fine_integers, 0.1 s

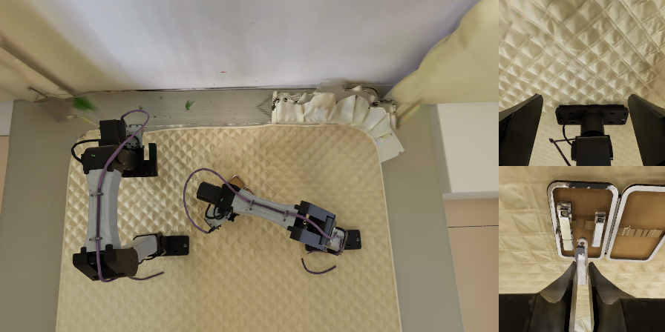R 158 10 57, -2 -3 -100, 75 66 -4, 10. L 242 329 185, 18 0 -98, -1 -100 0, 86. Camera 70 -11 1111, 19 -1 -98, -3 -100 0
15800,1030,5674,-12846,-28593,603,1045,24217,32886,18471,31271,-85,2795,8630

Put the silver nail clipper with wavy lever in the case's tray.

15489,1306,4838,-12971,-28620,253,0,24214,32873,18470,31275,-82,2814,8686
